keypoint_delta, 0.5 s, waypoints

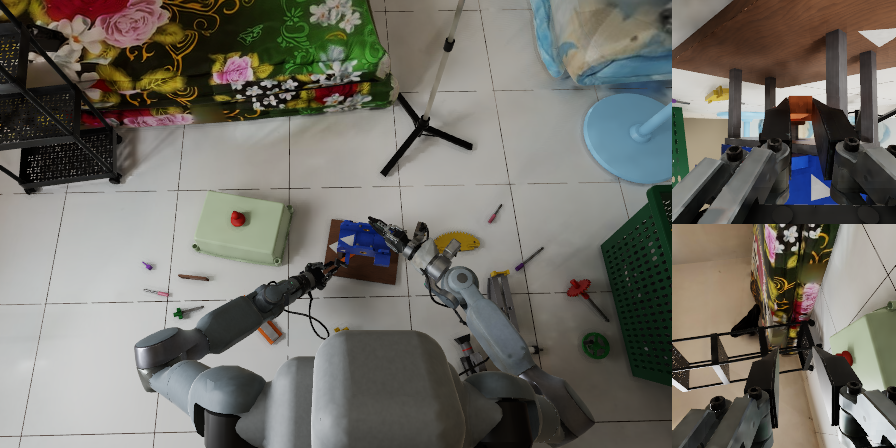R 103 1187 411, -74 18 64, 11 98 -15, 24. L 10 1438 349, 70 51 50, -59 1 81, 14. Camera 1515, 0 95 32, 100 0 0

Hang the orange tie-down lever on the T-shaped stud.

R500500500499496501500505500 L500488500509496491493496513
